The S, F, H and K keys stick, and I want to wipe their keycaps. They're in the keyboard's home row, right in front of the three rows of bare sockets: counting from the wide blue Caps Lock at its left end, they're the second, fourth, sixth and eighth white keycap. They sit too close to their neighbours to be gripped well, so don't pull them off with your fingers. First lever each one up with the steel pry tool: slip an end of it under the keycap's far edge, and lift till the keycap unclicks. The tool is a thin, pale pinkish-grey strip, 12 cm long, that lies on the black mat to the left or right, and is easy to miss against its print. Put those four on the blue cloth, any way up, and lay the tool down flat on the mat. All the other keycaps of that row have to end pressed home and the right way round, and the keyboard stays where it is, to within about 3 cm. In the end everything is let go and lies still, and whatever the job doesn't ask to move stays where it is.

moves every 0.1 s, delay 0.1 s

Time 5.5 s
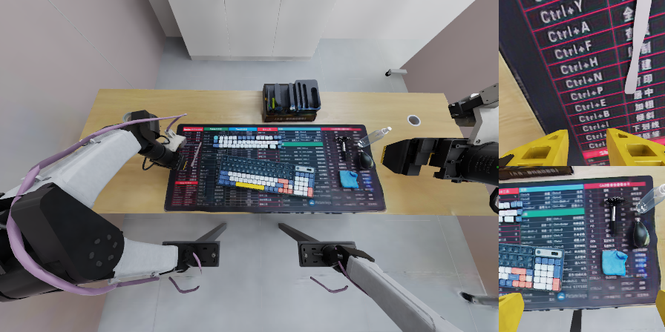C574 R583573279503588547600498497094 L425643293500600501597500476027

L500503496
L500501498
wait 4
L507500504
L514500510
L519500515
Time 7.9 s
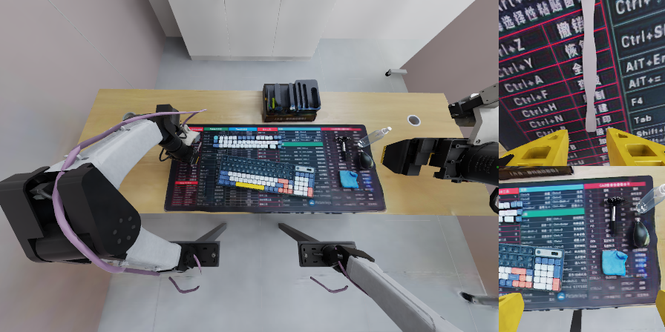C574 R583573279503588547600498497094 L435645299500600498597500474027

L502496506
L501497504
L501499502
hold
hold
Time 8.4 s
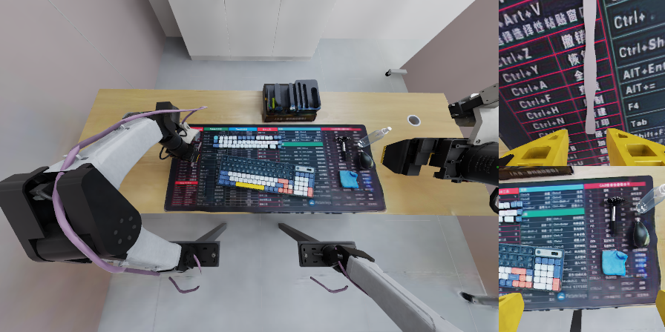C574 R583573279503588547600498497094 L436644301500600500597500476027

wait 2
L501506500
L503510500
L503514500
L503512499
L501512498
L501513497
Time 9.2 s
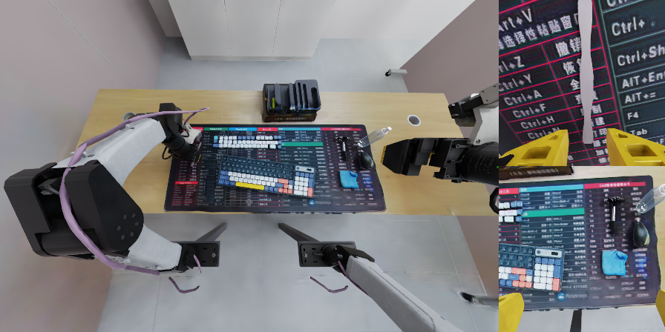C574 R583573279503588547600498497094 L436646302500600500597500475027

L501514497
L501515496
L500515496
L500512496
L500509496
